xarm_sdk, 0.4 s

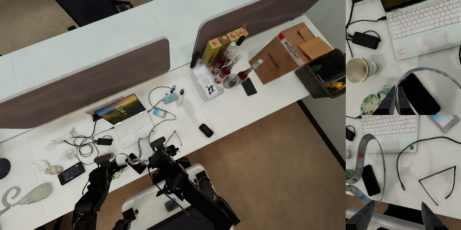R 348 -138 256, 36 27 -89, 2 -96 -29, 65. L 411 140 207, 48 1 -88, -20 -97 -12, 4. Camera 414 -252 847, 15 -7 -99, -43 -90 0
right.set_servo_cartesian([347.8, -137.7, 256.5, -162.3, -20.4, -5.1])
right.set_gripper_position(633)
left.set_servo_cartesian([410.7, 140.5, 206.7, -172.3, -27.6, -15.1])
left.set_gripper_position(35)

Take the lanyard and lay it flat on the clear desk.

right.set_servo_cartesian([328.7, -158.9, 272.6, -161.9, -20.2, -5.0])
right.set_gripper_position(850)
left.set_servo_cartesian([393.2, 250.1, 218.8, -172.5, -28.4, -10.5])
left.set_gripper_position(0)
